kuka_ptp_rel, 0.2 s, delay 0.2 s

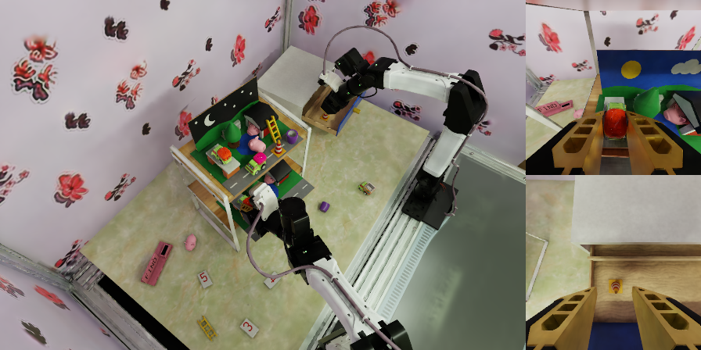R joints -7 95 77 -40 -5 -9, 419 -339 156, 52 3 -85, 7 -100 0, 43. L joints -31 74 45 9 -21 -7, 383 152 229, 94 -13 -33, -14 -99 0, 24. Camera 119 448 1024, 31 -42 -86, -81 -59 0

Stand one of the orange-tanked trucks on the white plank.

R: GRIP(42.6)
L: PTP_REL {A1 0.18, A2 -0.04, A3 -0.26, A4 0.37, A5 0.46, A6 0.14}
L: GRIP(16.9)
